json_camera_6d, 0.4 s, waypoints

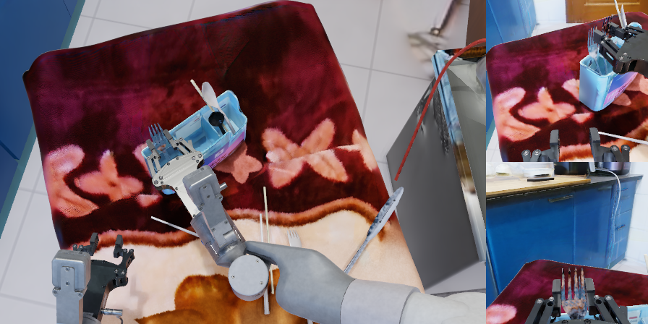R -131 -29 987, -54 -79 28, 84 -52 17, 24. L -210 127 937, 8 -70 71, 100 8 -3, 31. Camera 1097, 0 -35 -94
{"right": {"position": [-0.131, -0.029, 0.987], "rotation": [-0.011, -0.322, -0.947, 0.839, -0.518, 0.167], "gripper": 0.024}, "left": {"position": [-0.210, 0.127, 0.937], "rotation": [0.033, -0.712, -0.701, 0.996, 0.078, -0.032], "gripper": 0.031}}

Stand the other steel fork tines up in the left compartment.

{"right": {"position": [-0.132, -0.022, 0.997], "rotation": [-0.006, -0.324, -0.946, 0.835, -0.522, 0.174], "gripper": 0.039}, "left": {"position": [-0.210, 0.127, 0.937], "rotation": [0.034, -0.713, -0.700, 0.996, 0.078, -0.032], "gripper": 0.032}}
